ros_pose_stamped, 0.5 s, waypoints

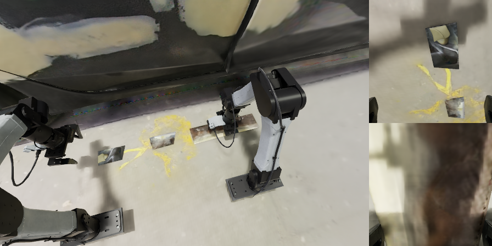R 299 -319 15, 0 -1 -100, 100 1 0, 88. L 271 326 206, -4 -13 -99, 98 -17 -1, 98. Camera -24 -20 822, 44 -11 -89, -25 -97 0
right_pose: {position: {x: 0.2988, y: -0.3193, z: 0.0149}, orientation: {x: 0.702, y: 0.712, z: -0.003, w: 0.004}}
right_gripper: {position: 0.0884}
left_pose: {position: {x: 0.2712, y: 0.3263, z: 0.2060}, orientation: {x: 0.764, y: 0.642, z: -0.057, w: 0.039}}
left_gripper: {position: 0.0976}

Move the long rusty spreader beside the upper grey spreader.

right_pose: {position: {x: 0.2999, y: -0.3191, z: 0.0177}, orientation: {x: 0.702, y: 0.712, z: 0.001, w: 0.004}}
right_gripper: {position: 0.0982}
left_pose: {position: {x: 0.2706, y: 0.3266, z: 0.2054}, orientation: {x: 0.763, y: 0.642, z: -0.058, w: 0.038}}
left_gripper: {position: 0.0982}
